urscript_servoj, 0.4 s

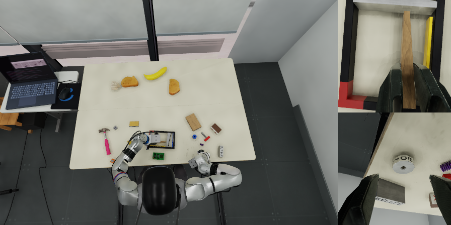R joints -28 -83 75 -45 -51 53 72, 157 -263 52, 15 -35 -92, 91 41 -1, 59. L joints -43 29 -43 10 9 31 -67, 271 38 23, 0 -50 -86, -100 4 -3, 13. Camera 68 -35 1104, 35 -2 -94, -7 -100 0
servoj([-0.4885, -1.4533, 1.3016, -0.7809, -0.8924, 0.9221, 1.2580]) # right
rq_move(70) # right
servoj([-0.7518, 0.5099, -0.7567, 0.1742, 0.1656, 0.5325, -1.1622]) # left
rq_move(214) # left

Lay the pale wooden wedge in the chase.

servoj([-0.7510, 0.5077, -0.7640, 0.1877, 0.1695, 0.5195, -1.1587]) # left
rq_move(253) # left
